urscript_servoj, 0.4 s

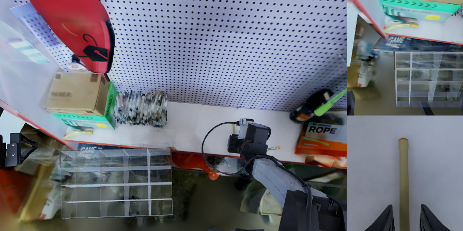R joints -13 92 37 4 -2 -3, 362 -306 22, 62 -10 -78, -17 -99 0, 28. L joints 34 84 103 -87 15 31, 266 358 297, 45 -1 -89, 0 -100 1, 98. Camera 108 -30 706, 48 -2 -88, -5 -100 0
servoj([-0.2250, 1.6092, 0.6396, 0.0751, -0.0337, -0.0463]) # right
rq_move(183) # right
servoj([0.6005, 1.4628, 1.8040, -1.5249, 0.2665, 0.5425]) # left
rq_move(0) # left

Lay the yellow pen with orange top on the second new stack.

servoj([-0.2243, 1.6225, 0.6282, 0.0635, -0.0352, -0.0442]) # right
rq_move(182) # right
